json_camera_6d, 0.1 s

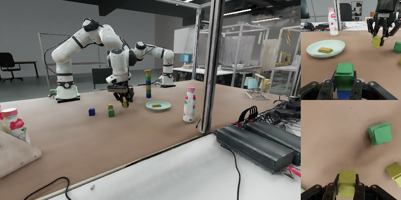R -166 29 1038, 6 88 48, -98 -5 20, 32. L -166 -39 1257, 51 51 -69, -85 16 -50, 32. Camera 386, 0 -96 -29
{"right": {"position": [-0.166, 0.029, 1.038], "rotation": [-0.196, 0.479, -0.856, -0.979, -0.045, 0.199], "gripper": 0.032}, "left": {"position": [-0.166, -0.039, 1.257], "rotation": [0.152, -0.843, -0.516, -0.849, 0.156, -0.505], "gripper": 0.032}}

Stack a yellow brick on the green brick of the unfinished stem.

{"right": {"position": [-0.171, -0.011, 1.047], "rotation": [-0.052, 0.512, -0.857, -0.998, -0.008, 0.055], "gripper": 0.000}, "left": {"position": [-0.166, -0.035, 1.258], "rotation": [0.153, -0.842, -0.517, -0.849, 0.156, -0.505], "gripper": 0.000}}
